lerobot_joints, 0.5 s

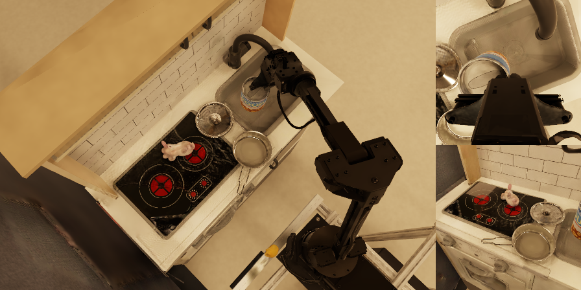R joints -28 22 6 2 50 -9, 344 -182 100, 20 -10 -97, -35 -94 3, 5. Camera 151 157 836, 22 -20 -96, -70 -71 -1
{"j1.pos": -28.0, "j2.pos": 21.7, "j3.pos": 6.5, "j4.pos": 2.0, "j5.pos": 49.9, "j6.pos": -9.5, "grip.pos": 8}

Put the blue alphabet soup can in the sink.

{"j1.pos": -29.6, "j2.pos": 28.6, "j3.pos": 9.2, "j4.pos": 3.7, "j5.pos": 41.1, "j6.pos": -11.8, "grip.pos": 0}
